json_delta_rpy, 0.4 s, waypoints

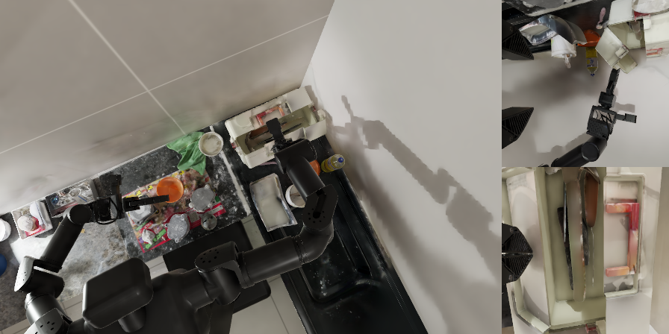R 346 -620 175, 29 -26 -92, -5 -97 25, 0. L 314 -76 235, -23 -97 -3, -9 -1 100, 54. Camera 134 -370 1490, 13 -5 -99, -39 -92 0

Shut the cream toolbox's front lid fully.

{"right": {"position": {"x": 63.0, "y": 6.6, "z": -4.4}, "rotation": {"roll": 0.5, "pitch": 6.5, "yaw": 0.3}}, "left": {"position": {"x": -0.1, "y": -0.2, "z": 0.0}, "rotation": {"roll": 0.1, "pitch": 0.0, "yaw": 0.0}, "grip": 0.53}}
